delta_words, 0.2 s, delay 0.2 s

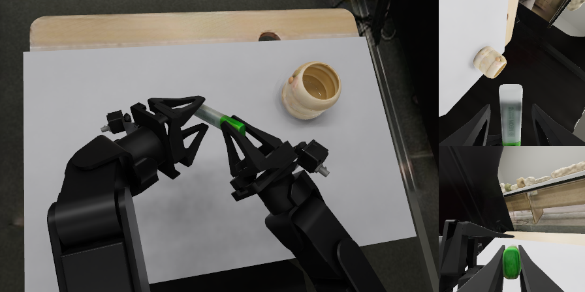R 74 394 119, -61 -5 79, 75 31 59, 15. L 28 428 145, 72 32 61, -18 -77 61, 48. Base. Camera 609, 14 97 22, 99 -14 0

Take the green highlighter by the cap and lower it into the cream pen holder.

R right 6 up 2 away 5 tipnear 1 ccw 1 tipright 1 close 15 L up 1 near 1 tipaway 0 open 9
